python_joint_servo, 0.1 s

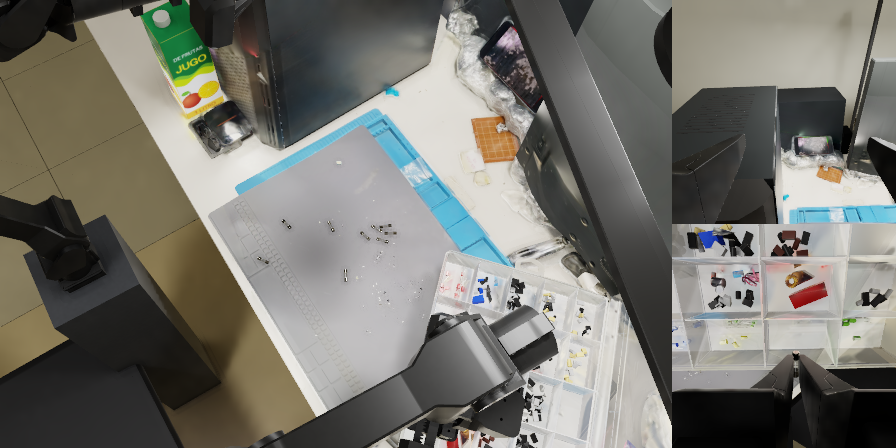R joints -2 101 91 -80 0 46, 321 -240 147, 0 0 -100, -74 -67 0, 2. L joints -1 68 89 -33 -1 1, 359 226 455, 98 0 -19, -1 -100 -3, 86. Camera 160 -288 948, 21 36 -91, 86 -51 0
right.servo_j([-0.033, 1.761, 1.591, -1.402, 0.002, 0.803])
right.gripper.move(0.002)
left.servo_j([-0.012, 1.179, 1.556, -0.575, -0.016, 0.023])
left.gripper.move(0.086)

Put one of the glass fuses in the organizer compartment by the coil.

right.servo_j([-0.026, 1.757, 1.465, -1.279, 0.008, 0.801])
right.gripper.move(0.000)
